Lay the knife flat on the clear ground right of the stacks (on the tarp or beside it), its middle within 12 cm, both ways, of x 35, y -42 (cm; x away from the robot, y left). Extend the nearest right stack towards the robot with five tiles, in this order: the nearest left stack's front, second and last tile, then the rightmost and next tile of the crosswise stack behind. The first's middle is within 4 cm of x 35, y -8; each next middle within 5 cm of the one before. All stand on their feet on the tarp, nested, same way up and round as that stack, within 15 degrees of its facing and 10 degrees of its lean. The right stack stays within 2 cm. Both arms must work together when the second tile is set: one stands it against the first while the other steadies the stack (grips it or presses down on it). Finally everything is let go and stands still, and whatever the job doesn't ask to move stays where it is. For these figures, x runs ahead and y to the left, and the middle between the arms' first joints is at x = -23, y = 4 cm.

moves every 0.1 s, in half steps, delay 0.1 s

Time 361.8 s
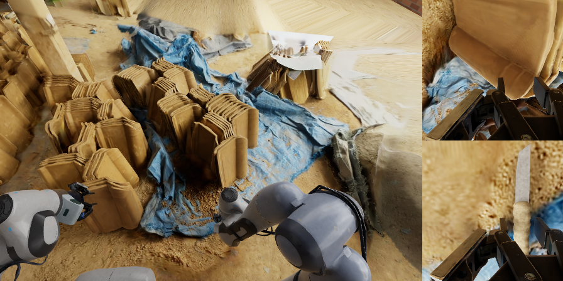C549 R516778339500600500400500510040e560622286 L378694340505587549465455582041e410656195

L477538589492502502500e428408582
L474538571490500503500e438420577
L472530547490500503500
L475524527492498502500
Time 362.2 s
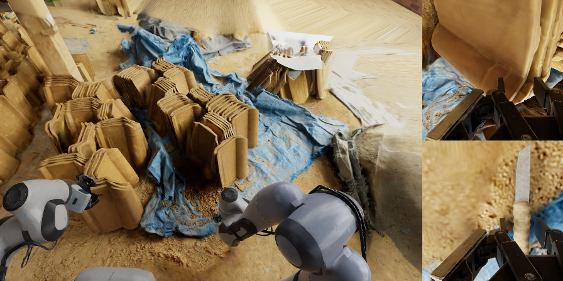C549 R516778339500600500400500510040e560622286 L378699351506587549467456583041e404648202

L477514515494498504500
L478508509494498504500
L480504507
L482504507
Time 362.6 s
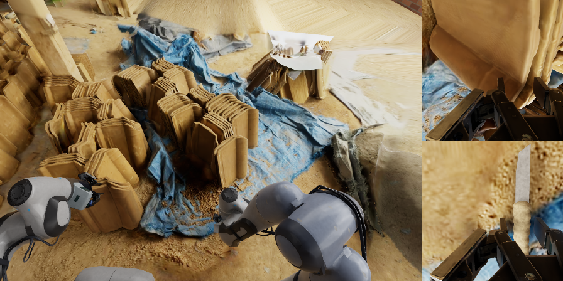C549 R516778339500600500400500510040e560622286 L377700351506588548467456584041e402645204

L482504507
L482504507
L484504507
L490504507
L496502506
